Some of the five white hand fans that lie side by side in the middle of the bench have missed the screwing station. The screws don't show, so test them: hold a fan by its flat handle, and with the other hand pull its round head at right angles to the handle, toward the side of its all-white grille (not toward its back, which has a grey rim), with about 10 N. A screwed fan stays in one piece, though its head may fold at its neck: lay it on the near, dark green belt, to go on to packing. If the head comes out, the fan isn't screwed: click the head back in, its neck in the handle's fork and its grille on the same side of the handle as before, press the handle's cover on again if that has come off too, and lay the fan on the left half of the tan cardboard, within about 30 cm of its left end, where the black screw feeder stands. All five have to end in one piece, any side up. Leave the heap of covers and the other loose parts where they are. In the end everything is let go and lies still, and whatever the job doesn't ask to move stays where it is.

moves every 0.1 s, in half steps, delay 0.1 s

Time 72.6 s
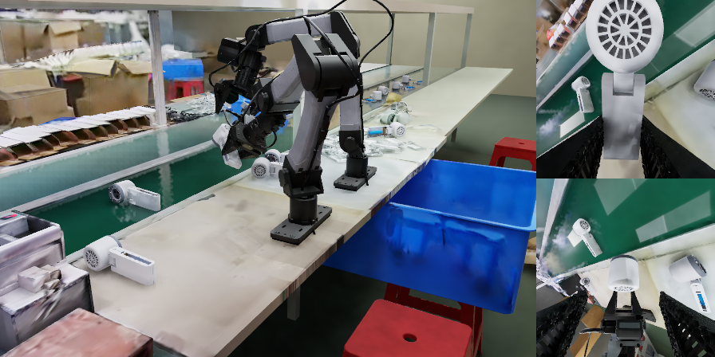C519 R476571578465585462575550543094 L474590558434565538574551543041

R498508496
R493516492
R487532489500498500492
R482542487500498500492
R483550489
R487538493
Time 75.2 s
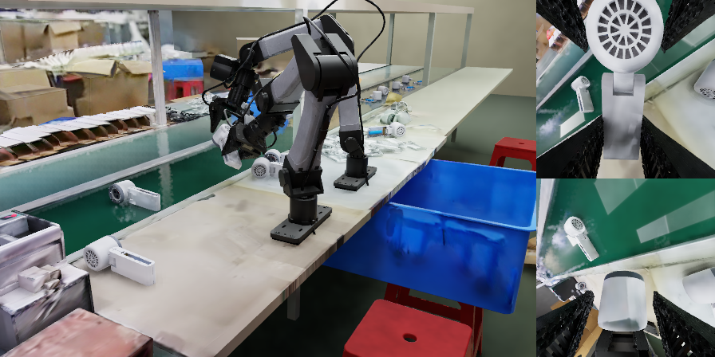C519 R470582573465585461574551544078 L474590558434565538574551543041

R502500499499500498460
R504498500499500498460
R506492499499500498460
R510490497499500498460
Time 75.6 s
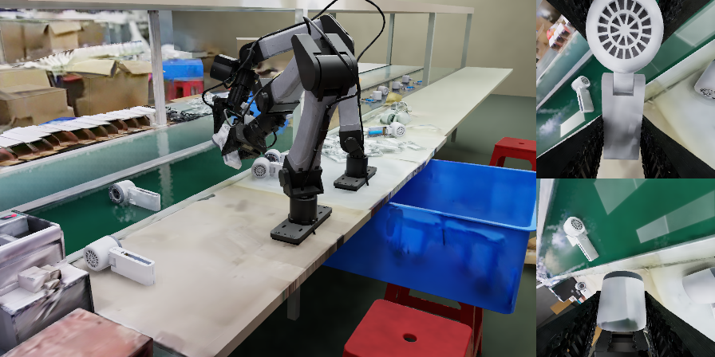C519 R470583573465585461574551544054 L474590558434565537574551543041

R511486496499500498460
R511486496
R512486498
R510486497
R510486497
R510486497
R510486497
R510486497
R510486497
R510486497
R508488498
R508488498
R507488496
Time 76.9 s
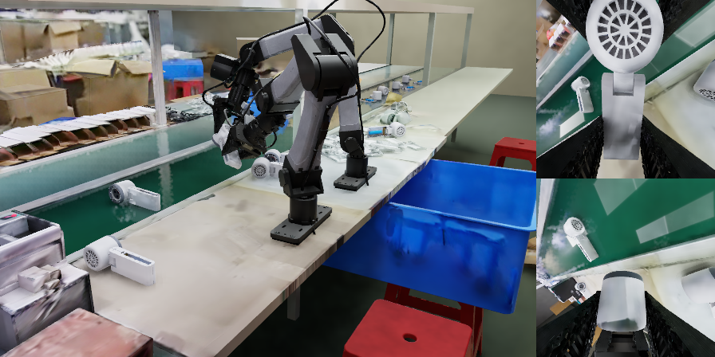C519 R471582574465586462574550544054 L474590559434565538574551543041

R507490496
R506492494 L498502496
R506492494 L500502496
R505492493 L500502496
